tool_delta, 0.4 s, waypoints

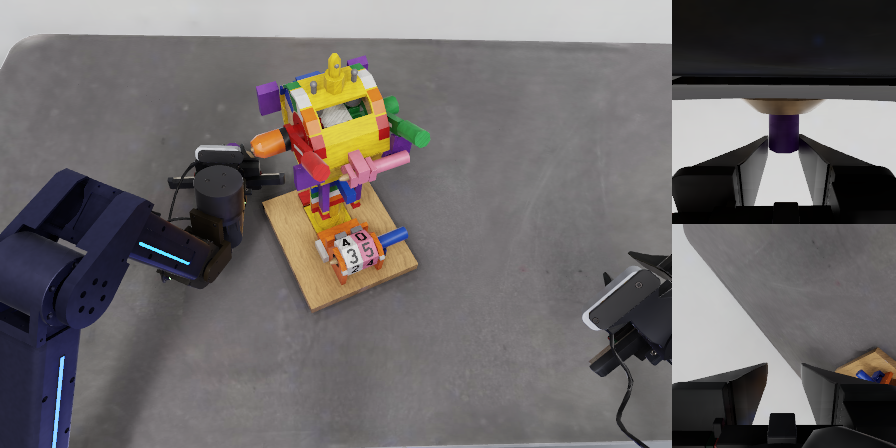R 311 468 225, 1 57 82, -60 66 -46, 30. L -154 651 520, -6 24 97, -100 1 -6, 24. Camera 700, 2 86 51, 100 -2 0

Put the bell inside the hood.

R500500500500500500501 L464502490500501501476
